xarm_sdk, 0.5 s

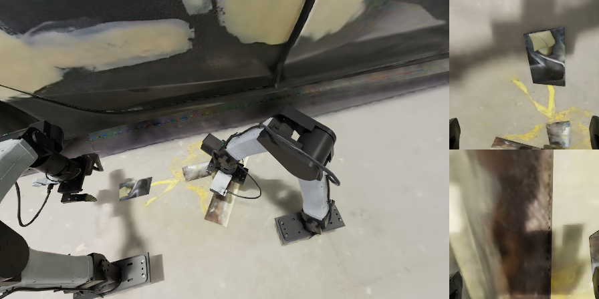R 249 -96 44, 5 5 -100, 58 81 7, 98. L 267 325 194, -7 -14 -99, 98 -17 -5, 98. Camera -24 -20 822, 44 -11 -89, -25 -97 0
right.set_servo_cartesian([248.6, -96.1, 44.5, 176.0, 0.7, 144.2])
right.set_gripper_position(844)
left.set_servo_cartesian([267.1, 325.2, 193.8, -177.1, 8.5, 80.4])
left.set_gripper_position(844)

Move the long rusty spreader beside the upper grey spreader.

right.set_servo_cartesian([239.1, -109.9, 20.4, 179.9, 0.6, 146.8])
right.set_gripper_position(850)
left.set_servo_cartesian([271.0, 326.0, 205.7, -179.2, 7.8, 80.1])
left.set_gripper_position(850)
